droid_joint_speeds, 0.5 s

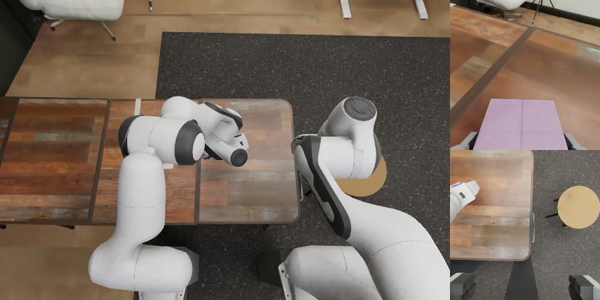R joints -1 -39 1 -159 0 120 44, 325 -251 444, 0 -1 -100, 2 -100 1, 78. L joints -5 52 -17 -115 115 142 -104, 513 57 51, 52 25 -81, 44 -90 1, 49. Camera 0 50 1314, 36 -1 -93, 1 -100 1

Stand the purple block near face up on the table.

[0.00, 0.00, 0.00, 0.00, 0.00, 0.00, 0.00, 0.00, 0.26, -0.03, -0.21, -0.20, -0.75, 0.30, 0.53, 0.92]
